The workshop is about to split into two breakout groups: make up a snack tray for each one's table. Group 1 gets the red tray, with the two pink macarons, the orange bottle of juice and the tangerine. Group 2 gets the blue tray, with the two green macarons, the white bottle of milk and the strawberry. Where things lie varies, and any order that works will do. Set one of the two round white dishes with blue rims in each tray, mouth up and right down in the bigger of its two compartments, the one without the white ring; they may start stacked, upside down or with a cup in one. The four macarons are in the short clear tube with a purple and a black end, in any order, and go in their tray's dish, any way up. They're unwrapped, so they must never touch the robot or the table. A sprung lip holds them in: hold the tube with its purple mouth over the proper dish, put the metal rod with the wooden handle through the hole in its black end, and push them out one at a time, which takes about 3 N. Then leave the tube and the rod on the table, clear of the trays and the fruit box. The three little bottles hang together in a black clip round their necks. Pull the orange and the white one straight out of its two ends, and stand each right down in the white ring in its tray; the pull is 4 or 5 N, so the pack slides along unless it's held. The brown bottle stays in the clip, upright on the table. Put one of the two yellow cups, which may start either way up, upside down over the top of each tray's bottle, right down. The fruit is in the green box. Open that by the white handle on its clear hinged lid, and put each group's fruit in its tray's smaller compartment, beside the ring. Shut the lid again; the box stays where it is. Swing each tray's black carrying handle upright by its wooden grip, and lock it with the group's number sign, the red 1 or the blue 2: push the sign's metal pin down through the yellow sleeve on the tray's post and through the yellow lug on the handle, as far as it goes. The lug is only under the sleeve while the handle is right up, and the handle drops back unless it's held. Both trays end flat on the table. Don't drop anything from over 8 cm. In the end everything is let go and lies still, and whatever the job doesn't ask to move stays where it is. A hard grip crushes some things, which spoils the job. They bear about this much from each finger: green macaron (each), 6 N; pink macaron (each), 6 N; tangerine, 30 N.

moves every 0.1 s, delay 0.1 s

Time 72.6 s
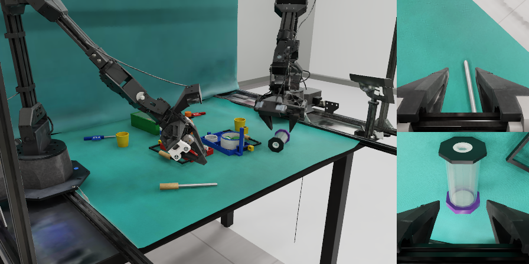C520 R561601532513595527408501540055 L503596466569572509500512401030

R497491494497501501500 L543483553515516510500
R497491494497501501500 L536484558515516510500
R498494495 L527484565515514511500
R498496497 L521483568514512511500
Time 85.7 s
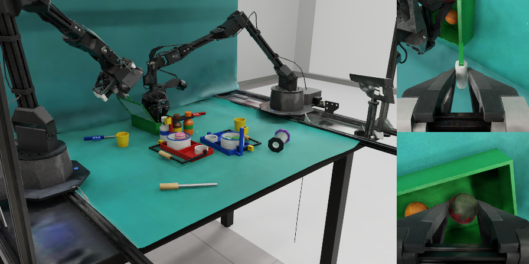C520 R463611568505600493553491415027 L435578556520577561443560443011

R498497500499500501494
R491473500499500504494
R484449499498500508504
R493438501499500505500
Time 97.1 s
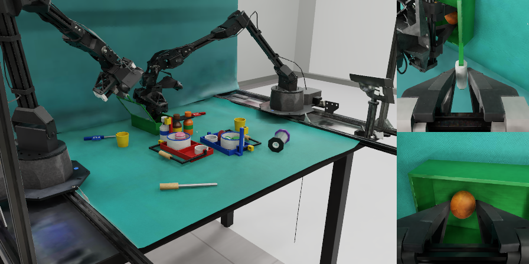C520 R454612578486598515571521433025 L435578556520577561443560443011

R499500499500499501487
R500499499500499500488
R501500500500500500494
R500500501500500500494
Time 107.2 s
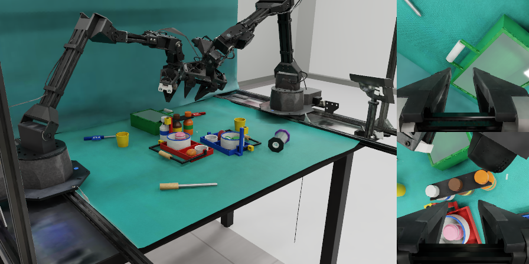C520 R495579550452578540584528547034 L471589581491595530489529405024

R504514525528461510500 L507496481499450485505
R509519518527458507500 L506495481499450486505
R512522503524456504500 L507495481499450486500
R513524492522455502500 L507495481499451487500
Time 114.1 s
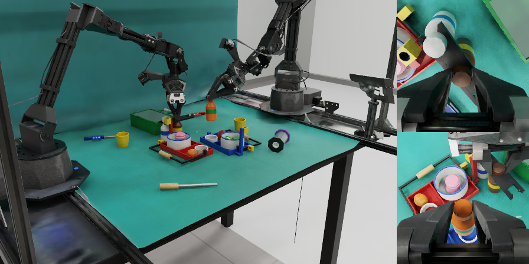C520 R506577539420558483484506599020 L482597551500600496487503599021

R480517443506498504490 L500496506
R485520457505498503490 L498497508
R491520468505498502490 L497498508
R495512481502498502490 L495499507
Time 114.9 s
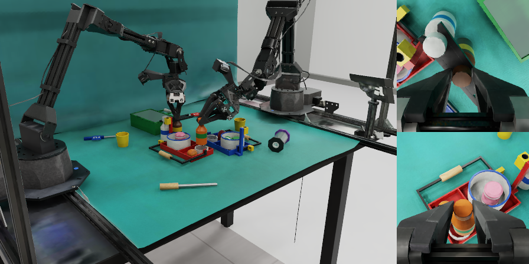C520 R499588519418556486481495598020 L481597552500600497487503599021

R500494495 L494500503
R500495495 L495500503
R499496497 L495500502
R500496497 L495500502
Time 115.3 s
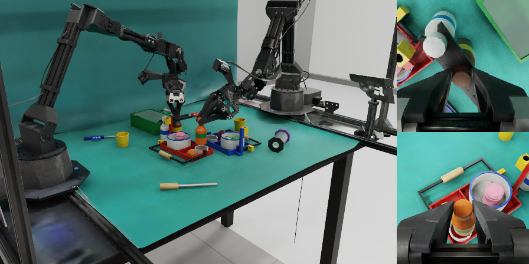C520 R499588519418555486480496598020 L481597552500600497487503599021

R500497498 L495499503
R501498499 L495499503
L496499503
L498499501
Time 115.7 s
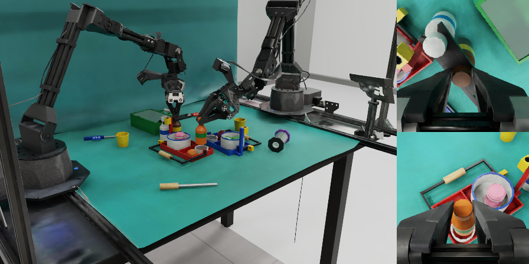C520 R499588518418555485480496598020 L480597553500600497487503599021

hold
R499498500
hold
R501504500
R500510500
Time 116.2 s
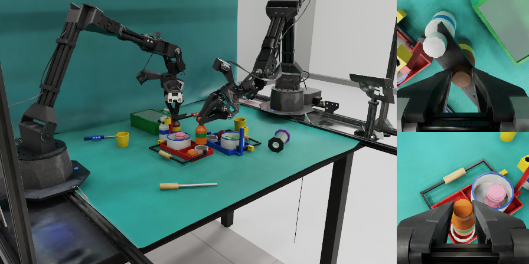C520 R499588518418555485480497598020 L480597553500600497487503599021

R501513500
R502516501
R502515501
R502514502
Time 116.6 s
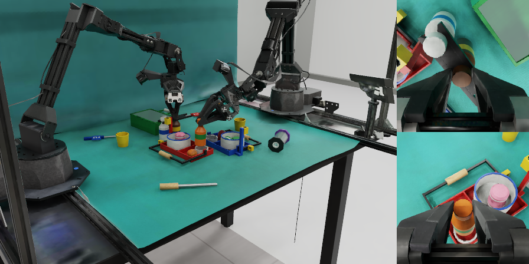C520 R499589517417554484481499598020 L480597553500600497487503599021

R502511502
R501510503
R502509502
R502509502
R502509503
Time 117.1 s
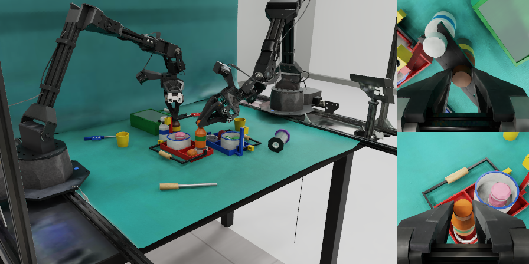C520 R499590517417554484480498598020 L480597553500600497487503599021

R502507503
R501505502
R501504502
R501502502
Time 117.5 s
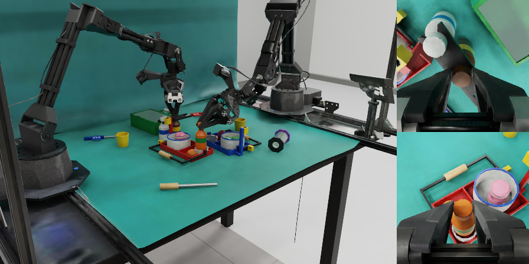C520 R499592517418555485480497598020 L480597553500600497487503599021

hold
hold
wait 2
R500504500
R500510500501500499490
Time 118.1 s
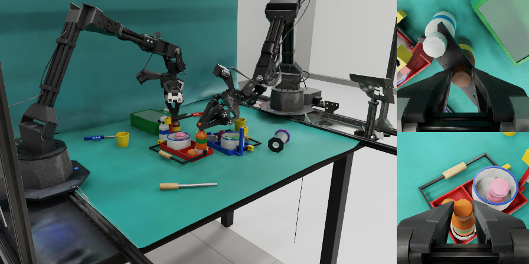C520 R499592518418555485480497598020 L480597553500600497487503599021

R500511500
R500508499500500500490
R499504499
hold
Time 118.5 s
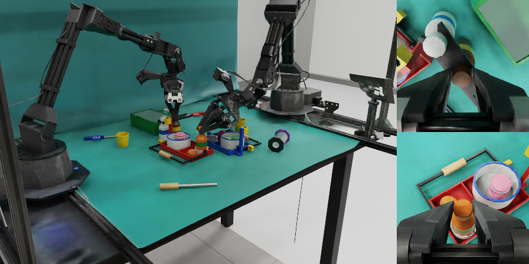C520 R499595518418555486480497598020 L480597553500600497487503599021

hold
hold
hold
R500501500500500500516 L501494502501500499515
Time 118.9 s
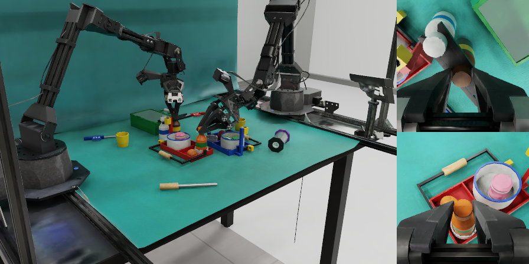C520 R499595518418555485480496598020 L480597553500600497487503599021

R500500500500500500516 L502488503502500499515
R500500501500500500511 L499473499502506499511
L495459496503512499500
R499470502497498501500 L492458492504528500500
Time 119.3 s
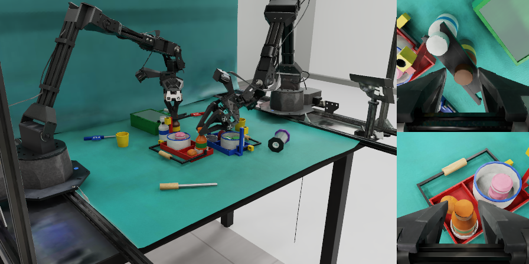C520 R499595518418555485480496598035 L479592552499600497494503600036

R498439503493495502500 L489466489505542503500
R492421506490486502500 L488478486504549505500
R487421510491479502500 L489483486504551505500
R489428516493473505500 L492491486505551505500
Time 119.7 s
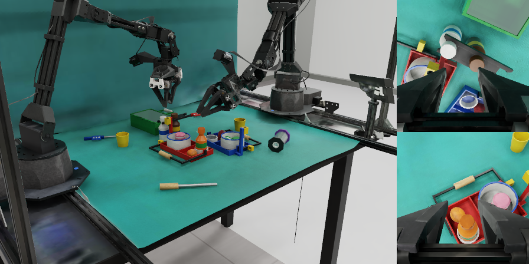C520 R499578517420553472467502595035 L473584547495600501543501591036

R496429518494471508500 L493497487505552505500
R503439523498469511500 L496505491505551505500
R505449529501469513500 L497511494505550505500
R502470541507471513500 L502512501506536503500
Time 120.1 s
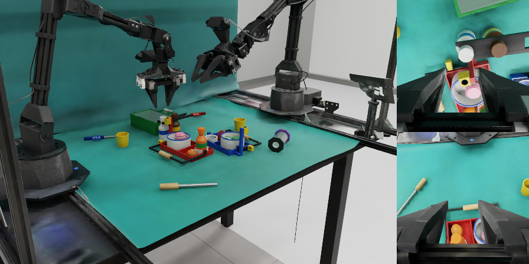C520 R496556524432544442435500576035 L469585542493599508589503545036

R497487552511473513500 L506509506506523500500
R493512560514476508500 L507504506505511499500
R492529565514480503500 L505500504503505499500
R489546560510485496500 L505499502502502499500
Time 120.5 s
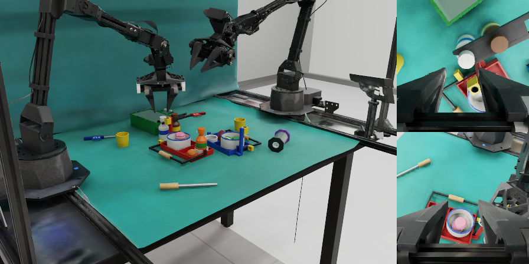C520 R494555544449547428414478546035 L468589543495599514598503520036

R486559554506488490500 L504498501
R479562536500495486500 L504498501
R472559523496502486500 L505497502
R468551511494506489500 L505498501
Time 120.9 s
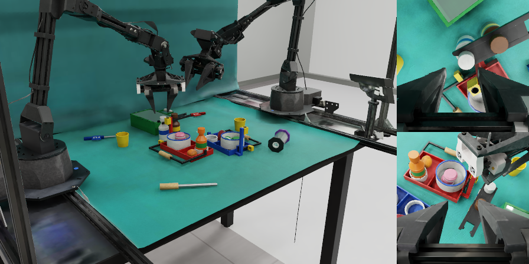C520 R488577560463557427408488537035 L468589543495599514598502519036

R468545507494509491500 L504498501
R476532499495507495500 L502498502
R481519492496506498500 L501498502
R488505492497503500500 L501498502
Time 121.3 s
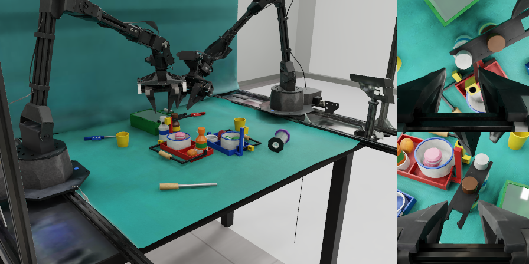C520 R481592561463558428410497544035 L469589542495599515598502519036

R492499493497501501500 L501498501
R493495496497501502500 L501498501
R494494498498501502500 L501498501
R495495498
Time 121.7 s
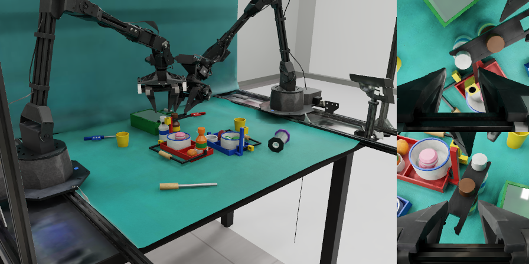C520 R480593560462558428411498545035 L469589543495599515598502519036

R495495498
R496495498
R498497498
R499499499
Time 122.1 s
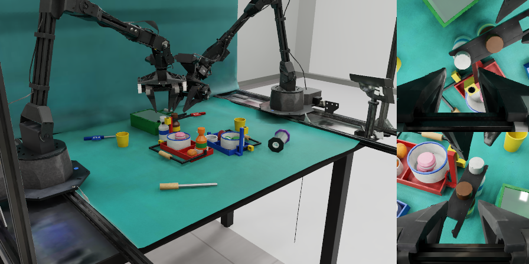C520 R479592559461557427411497545035 L469588543495599515598502519036

hold
hold
hold
R494507492500501499500 L499512500
R494507492 L498513500
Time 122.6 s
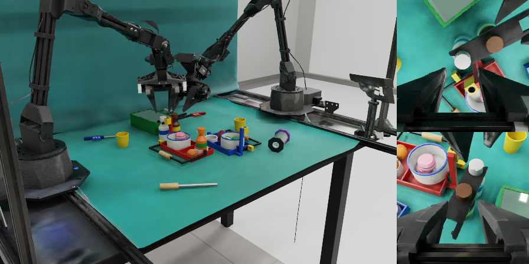C520 R479592559461556427411497545035 L469588543496599516598501519036

R497505494 L498512499
L496511498498500502500
L496511497497500503500
L496511497497500503500
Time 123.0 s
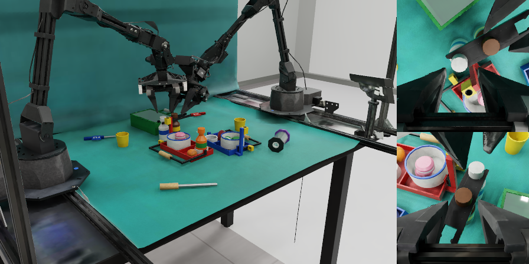C520 R478593557461556427411498546035 L470589543497598517598500518036

L497510498
L497508498
L498506499
L498504499
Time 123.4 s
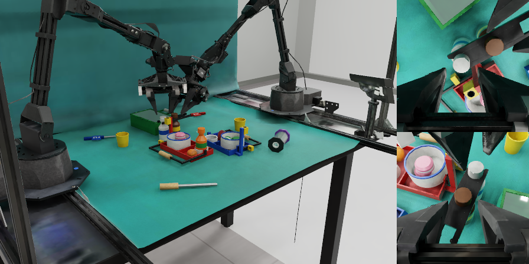C520 R478593557461557427411498546035 L469591543495599516598502518036

L498503499
L498501499
hold
hold
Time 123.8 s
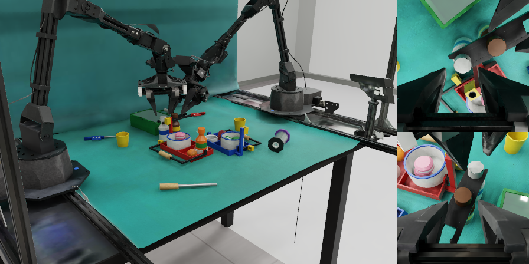C520 R478593557461557427411498546035 L469591543495599515598502518036

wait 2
R501505499495499502500 L501507501501500499500
R501509498490499504500 L499516502
R496507496488500504500 L500517503502501498500
R491502494490502504500 L501514505
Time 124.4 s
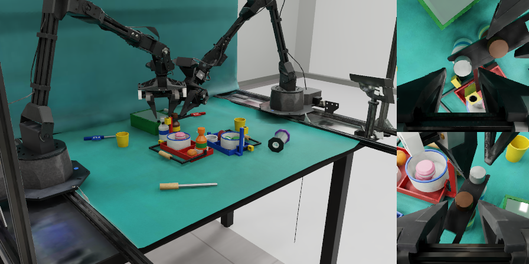C520 R477594555460550423410496544035 L469594543496599516598501517036

R495504490494501502500 L500508505
R498506488497501500500 L498504504
R501504490 L497502503
R501502494 L498502502
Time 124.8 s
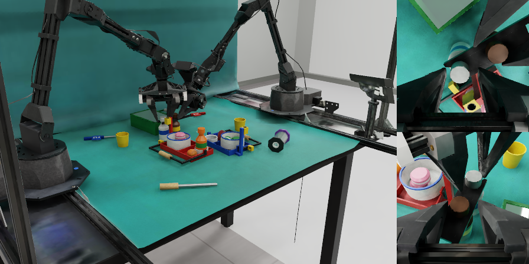C520 R475596553457543421411497546035 L470597543497599517599500517036

L498502502
L498502502
L498501501
hold
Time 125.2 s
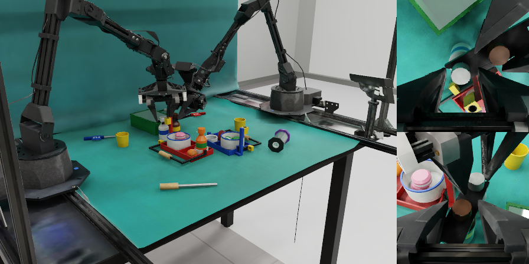C520 R475596552457543421411497546035 L469597544497599517599500517036

hold
hold
R501500499500499500476 L500500500500500500476
R501500499500499500476 L500500500500500500476
R502501499500499500487 L500500500500500500487
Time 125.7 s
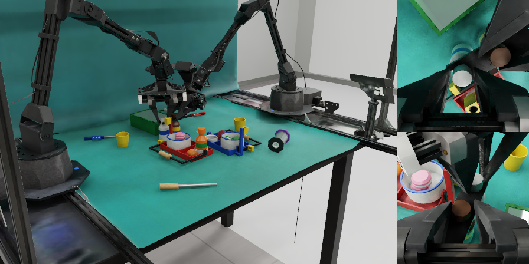C520 R475596552457543420411497546020 L469597544497599517599500517021

R502501500500500500492 L500500500500500500491
R502502500500500499492 L500500500500500500491
R501501500500500500492 L500500500500500500491
L494498495
L488496489
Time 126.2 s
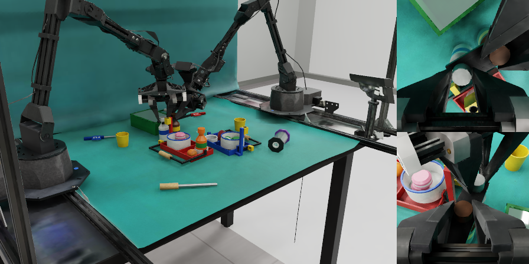C520 R475596552458543420411497546020 L469597544497598517599500517021

L483495485
R500501502 L480496483499499501490
R500501502 L484488491502499498490
R500501502 L490480498505499496490
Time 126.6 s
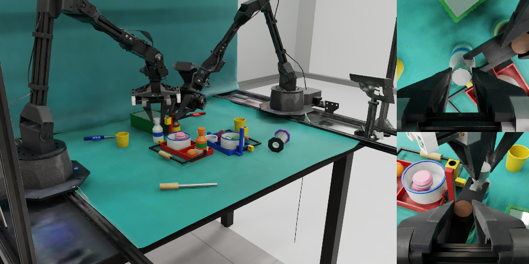C520 R475596552458543420411497545020 L464597539496599516599501517021

R500501502 L499458506506499495490
L504441509506500496490
L507430510505500497490
L509425510504500497490
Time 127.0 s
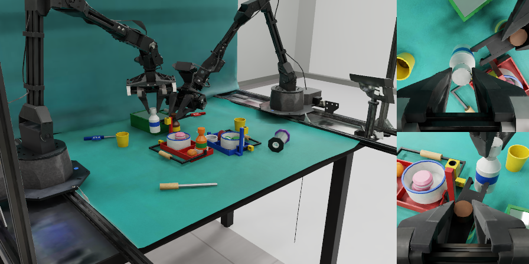C520 R475596552458543420411497545020 L462586540498598519598499518021

L517429510502501498490
L523435509500502500490
L537454506498505501490
L551472501496508502490
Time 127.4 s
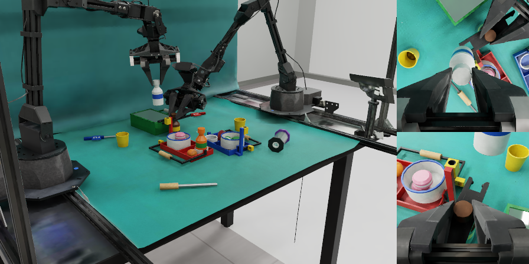C520 R475596552458543420411497545020 L468563544497598519599499517021

L562495496496510502490
L565510492497511503490
L562526491498510502490
L558535490500509501490
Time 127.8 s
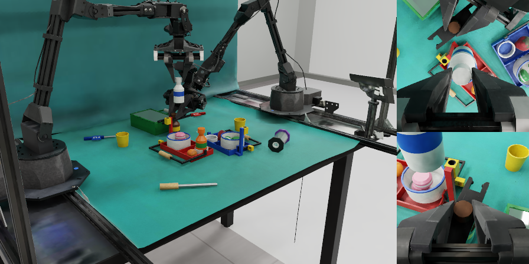C520 R475596552458543420411497545020 L485566543495599514600505506021

L553538490501508499490
L549538490502507498490
L540531489502505497490
L533524489502504497490
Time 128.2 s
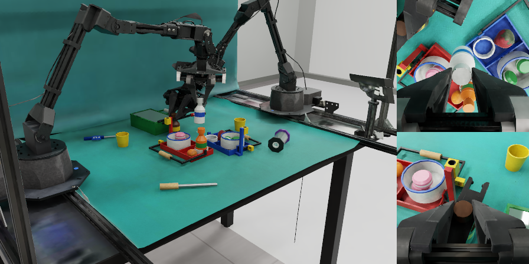C520 R475596552458543420411497545020 L502584539494599513600506496021

L523512494503503496490
L516505498503501496490
L509499500502500497490
L505498499
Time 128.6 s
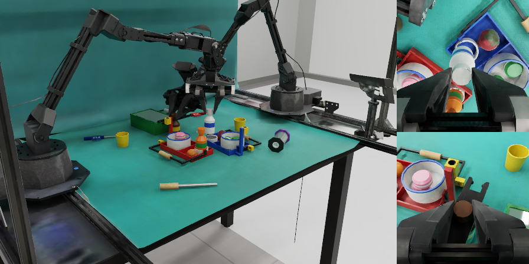C520 R475596552458543420411497545020 L507589538497599515600504494021

L504496498
L503495498
L503494498
L504494498
L503494498
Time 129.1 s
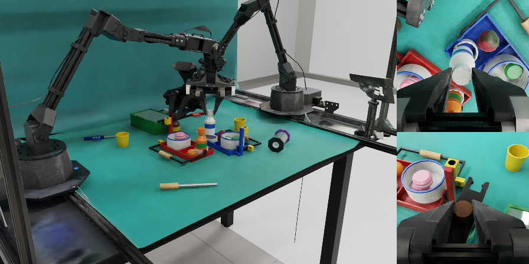C520 R475596552458543420411497545020 L507590538497599515600504494021

L503494497
L503495498
L502495500
L501495500
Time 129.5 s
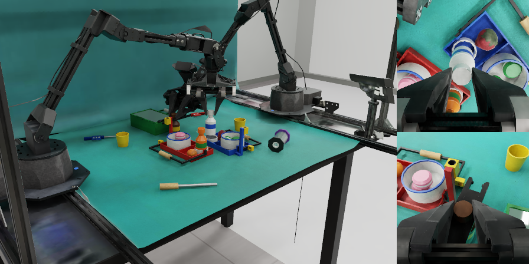C520 R475596552458543420411497545020 L508590537497599515600504494021

L501495501
L501496501
L500496501
L501496501
L500497501
L500498501
hold
